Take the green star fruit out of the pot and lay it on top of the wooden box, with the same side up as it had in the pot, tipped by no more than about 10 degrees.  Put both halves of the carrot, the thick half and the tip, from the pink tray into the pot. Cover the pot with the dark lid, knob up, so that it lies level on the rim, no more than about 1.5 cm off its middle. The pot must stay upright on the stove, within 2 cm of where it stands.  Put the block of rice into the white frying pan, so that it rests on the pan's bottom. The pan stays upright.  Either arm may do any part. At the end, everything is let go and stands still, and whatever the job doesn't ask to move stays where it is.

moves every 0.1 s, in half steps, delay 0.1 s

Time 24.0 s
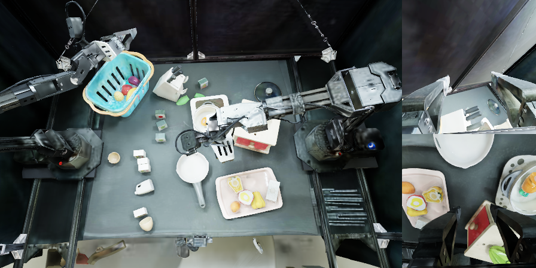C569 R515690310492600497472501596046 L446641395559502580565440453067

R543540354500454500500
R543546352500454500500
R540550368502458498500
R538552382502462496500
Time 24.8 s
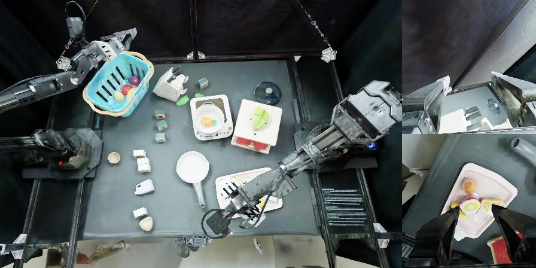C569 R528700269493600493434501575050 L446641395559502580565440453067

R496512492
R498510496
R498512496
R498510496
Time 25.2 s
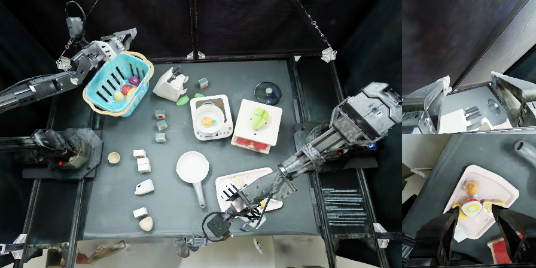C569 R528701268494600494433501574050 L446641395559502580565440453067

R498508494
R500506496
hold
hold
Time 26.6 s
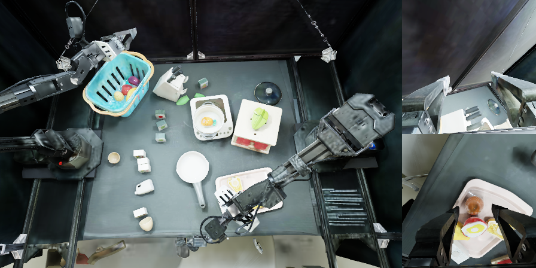C569 R527715266493600493433500575050 L446641395559502580565440453067

R510516508
R510510508
R510508506
R508508504
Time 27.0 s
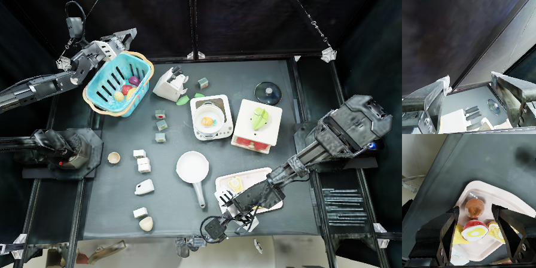C569 R527717266493600493433500575050 L446641395559502580565440453067

R508508506
R506504504
R502502504
hold
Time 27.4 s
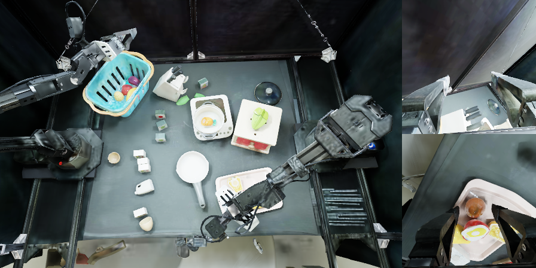C569 R527718266494600494434500575050 L446641395559502580565440453067

hold
hold
R500500500498500500460
R500498500498500500460
R500498502500500500464
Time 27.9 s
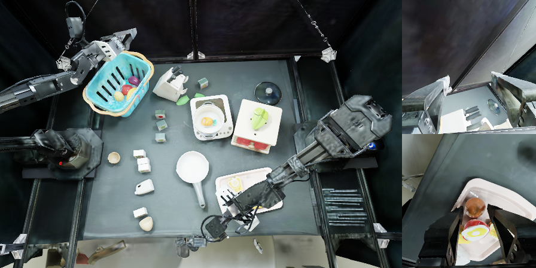C569 R528718267494600494434501575033 L446641395559502580565440453067

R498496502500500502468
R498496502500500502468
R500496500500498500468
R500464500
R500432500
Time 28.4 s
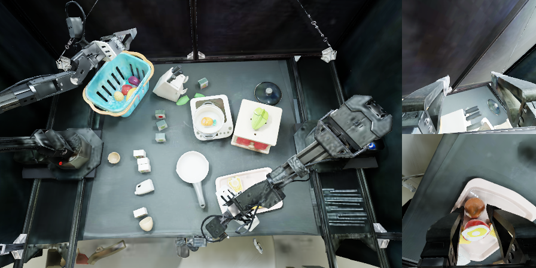C569 R528718267495600494434501575033 L446641395559502580565440453067

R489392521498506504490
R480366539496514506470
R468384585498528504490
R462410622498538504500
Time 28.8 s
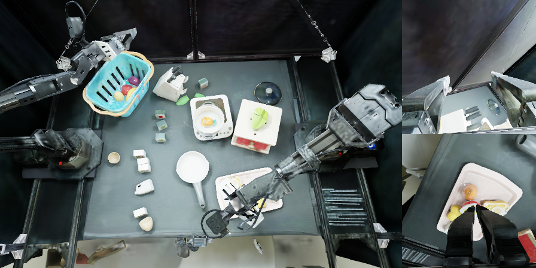C569 R528702271495600495437501578000 L446641395559502580565440453067

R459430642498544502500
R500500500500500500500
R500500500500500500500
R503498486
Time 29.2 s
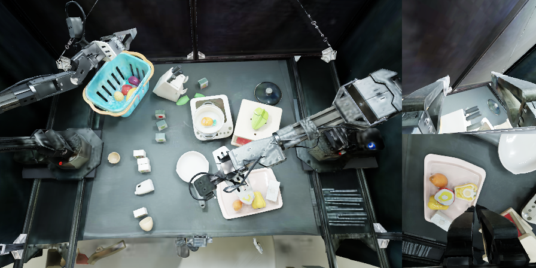C569 R523694286493600496450501586000 L446641395559502580565440453067

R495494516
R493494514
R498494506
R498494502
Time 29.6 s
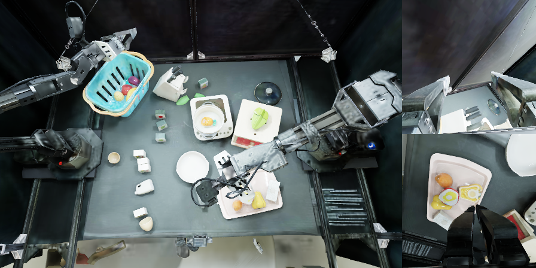C569 R524694286494600496449501586000 L446641395559502580565440453067

R498494504
R503502488500486502514
R505510474500472502512
R514522451500452502529
R521530431498438500521
R523534431500438500526
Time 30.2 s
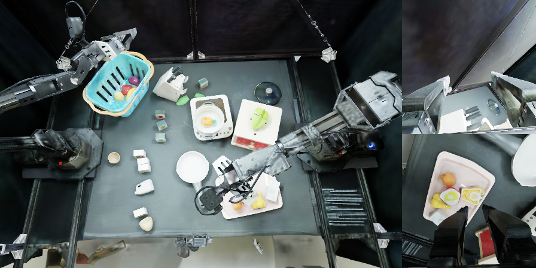C569 R525695281493600494433500575026 L446641395559502580565440453067

R523538439500444498516
R518532455500460498514
R514526467502472498507
R511522482502484496500
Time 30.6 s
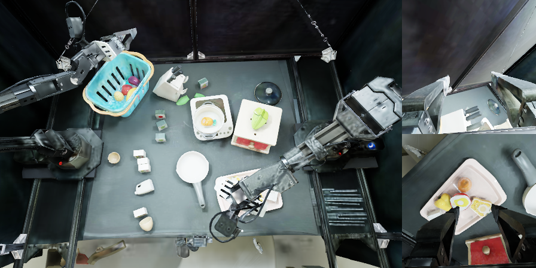C569 R528698272494599491414499551050 L446641395559502580565440453067

R509516488502492496500
R504514492
R504512494
R504510494
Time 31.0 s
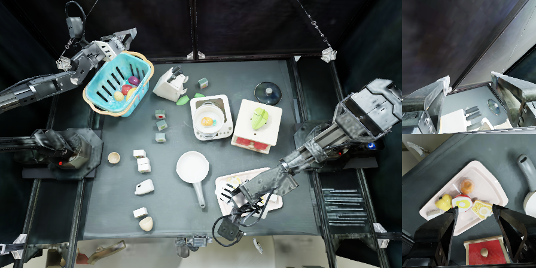C569 R528699271495600492412500547052 L446641395559502580565440453067

R504510494
R504508494
R502504496
hold
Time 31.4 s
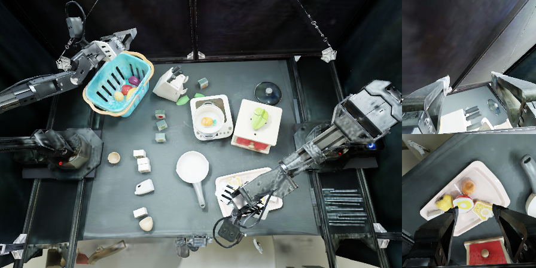C569 R529700270496600492411500546052 L446641395559502580565440453067

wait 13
R502530492498484500500
R509562484500468500500
R513580487500474500496
R514584493500486498500
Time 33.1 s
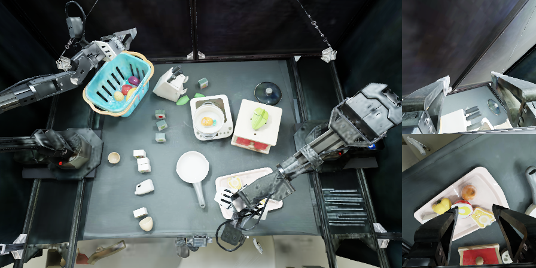C569 R529706268496600491407500536052 L446641395559502580565440453067

R510568500
R510556504
R510540504
R510528506
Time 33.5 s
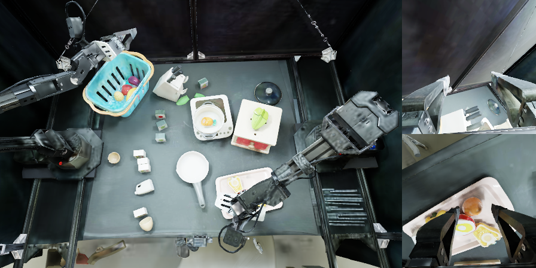C569 R529717267496599490405500532049 L446641395559502580565440453067

R510516506
R510510504
R508508504
R510508504
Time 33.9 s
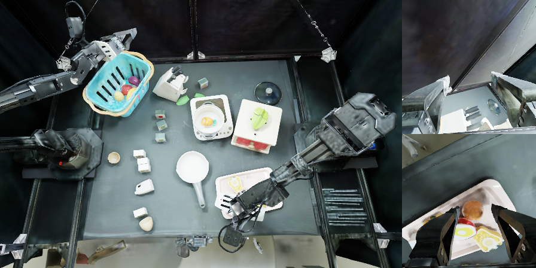C569 R529719267496599490405500532049 L446641395559502580565440453067

R510508506
R510506506
R506502504
R504502502
hold
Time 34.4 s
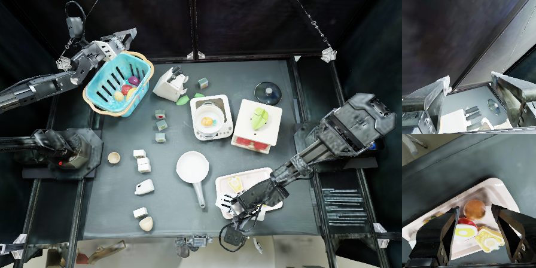C569 R530719267497600491405500532049 L446641395559502580565440453067

hold
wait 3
R500498500500500500460
R500496500500500502460
R500498500500500500465
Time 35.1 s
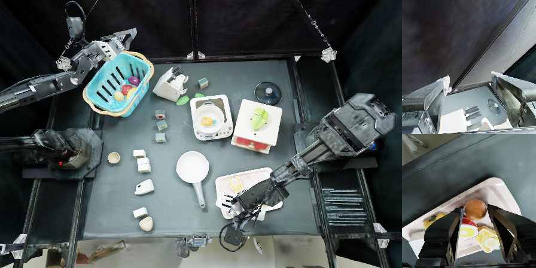C569 R531720267498600491405501532036 L446641395559502580565440453067

R500498500500500500465
R500498500500500500465
R498496500
R500464500
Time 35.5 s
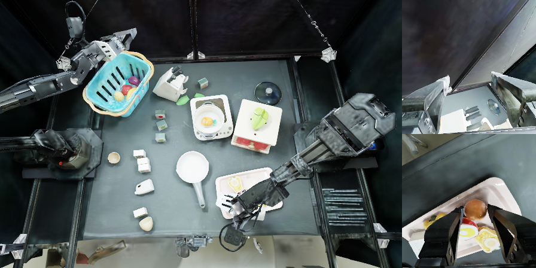C569 R531720267498600491405501532036 L446641395559502580565440453067

R500432500
R489400512500510504490
R483384521498520504490
R474406543498546504490
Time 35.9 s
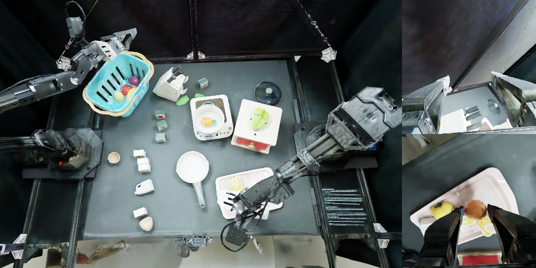C569 R532709269499600492406502534036 L446641395559502580565440453067

R467430559498568504490
R465450570498576504490
R464456576498578504490
R464460576498578504490
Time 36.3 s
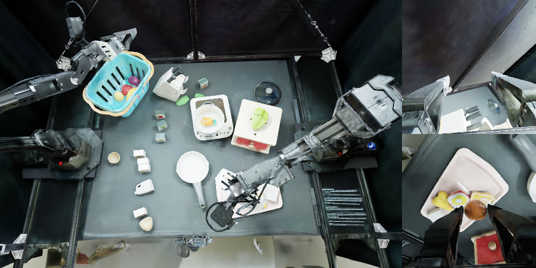C569 R528699279496600494426501567036 L446641395559502580565440453067

R462460576500576504490
R464460578500576504490
R464462580500576504490
R464466582500578504490
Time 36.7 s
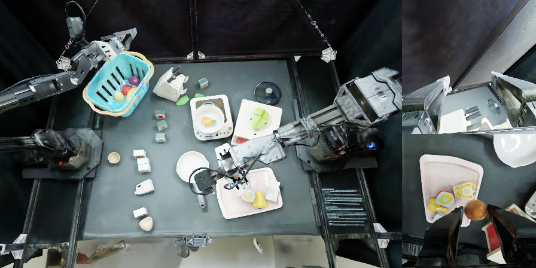C569 R523694293494600497465500594036 L446641395559502580565440453067

R464468582500578504490
R464472582500578504490
R464478582500576504490
R464484584500576504490
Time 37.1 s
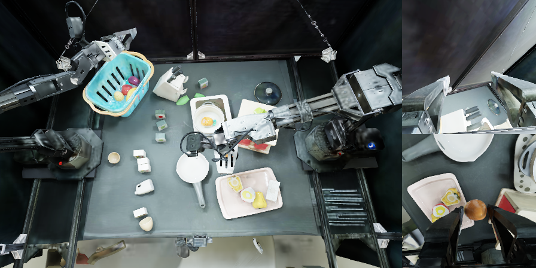C569 R518690307493600501513500599036 L446641395559502580565440453067

R464490588500578504490
R464496586500576502490
R466498586500574502490
R468498575500566502490
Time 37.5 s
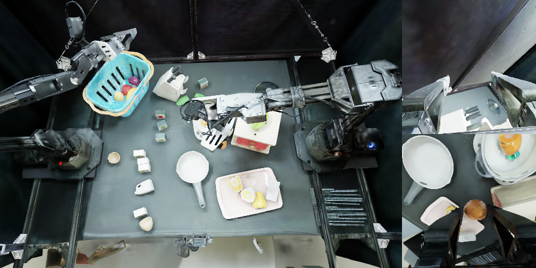C569 R513688323493600505561500579036 L446641395559502580565440453067

R473498567500558502490
R475498561500550500490
R475500561502548500490
R477506555502548500490
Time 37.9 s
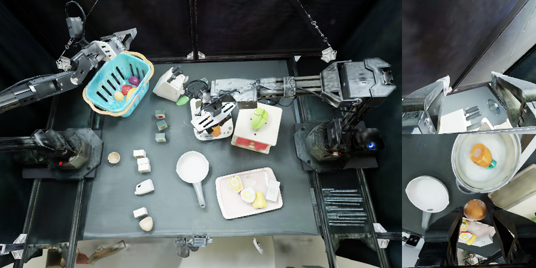C569 R510688332495600506582500558036 L446641395559502580565440453067

R480512549502546502490
R484536539502528502490
R486558531502512502490
R493568522
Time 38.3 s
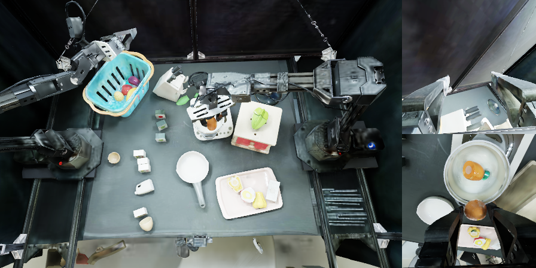C569 R508691338496600508592501539036 L446641395559502580565440453067

R499566516
R499558514
R499552514
R501540512
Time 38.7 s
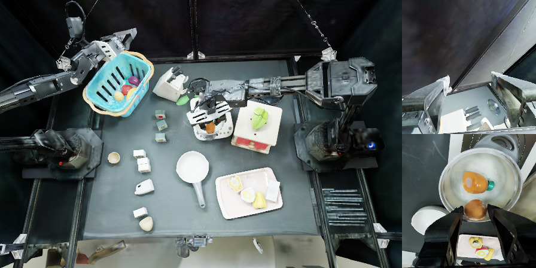C569 R507701339496600508592501538036 L446641395559502580565440453067

R501530514
R501518512
R501512512
R503510512
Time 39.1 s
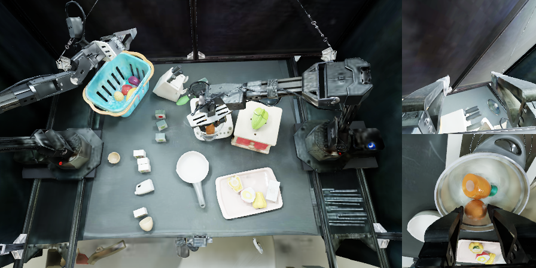C569 R507705339496600508592501538036 L446641395559502580565440453067

R501508512
R501508512
R502506510
R502502506
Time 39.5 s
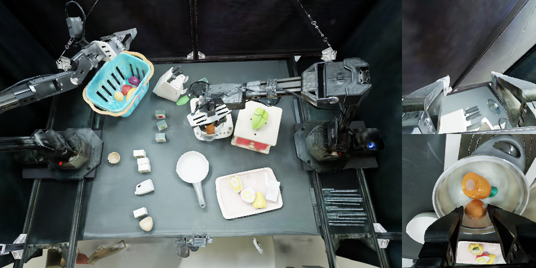C569 R507706340496600508593500538036 L446641395559502580565440453067

R500502504
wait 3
R498496500
hold
R498498500500500500514
R500498500500502500512
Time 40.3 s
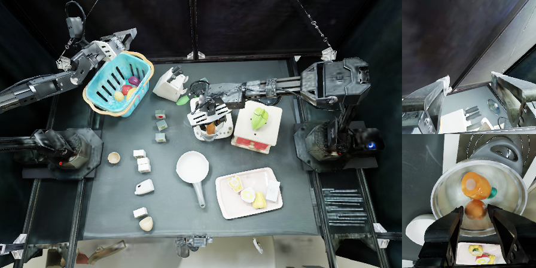C569 R507706340497600508593500537037 L446641395559502580565440453067

R498496498498500500509
hold
R498464500
R498436500
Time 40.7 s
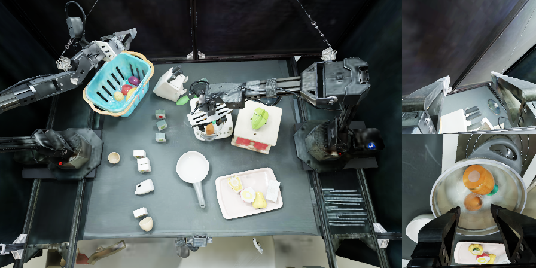C569 R508706340497600508593500537046 L446641395559502580565440453067

R511410488500486502500
R521394475500472504500
R536414458500450506500
R545438442500434506500
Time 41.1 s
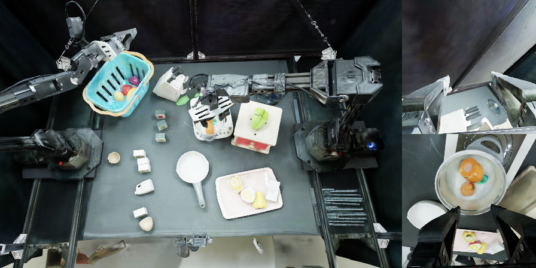C569 R510693339498600507589499546046 L446641395559502580565440453067

R555462431500426502500
R562474427500426500500
R564486427500426500500
R565492429500424502500
